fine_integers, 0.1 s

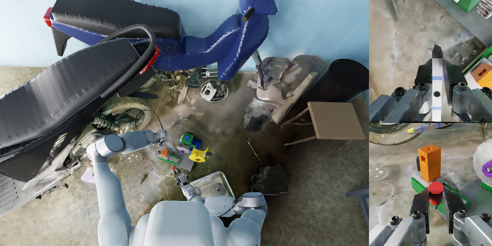R 400 55 141, 81 50 -31, 53 -85 0, 16. L 595 137 178, 33 -25 -91, -89 -39 -22, 12. Camera 58 -6 1557, 44 0 -90, 2 -100 1
39986,5513,14078,-22191,-6389,-16128,1587,59493,13747,17753,25225,-17249,6591,1192

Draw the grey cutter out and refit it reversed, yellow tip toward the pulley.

39965,5517,14068,-22207,-6391,-16120,0,55932,14874,18481,22263,-21196,7305,0
